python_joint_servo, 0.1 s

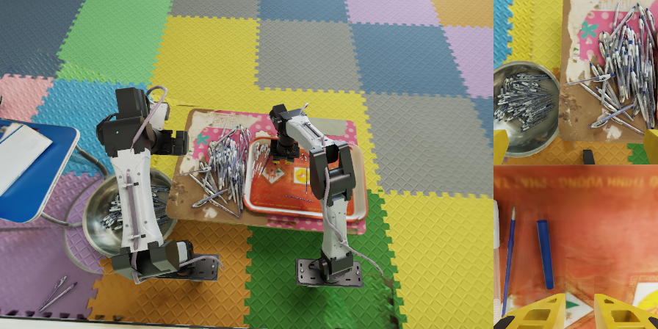R joints 21 127 99 -65 0 24, 386 -83 36, -4 -1 -100, -6 -100 1, 19. L joints 13 76 98 -84 7 12, 273 274 317, 48 -1 -88, -1 -100 1, 94. Camera -132 35 984, 46 1 -89, 4 -100 1
right.servo_j([0.360, 2.211, 1.725, -1.128, 0.008, 0.427])
right.gripper.move(0.019)
left.servo_j([0.233, 1.333, 1.706, -1.460, 0.131, 0.216])
left.gripper.move(0.094)

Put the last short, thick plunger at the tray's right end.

right.servo_j([0.390, 2.235, 1.772, -1.125, -0.003, 0.465])
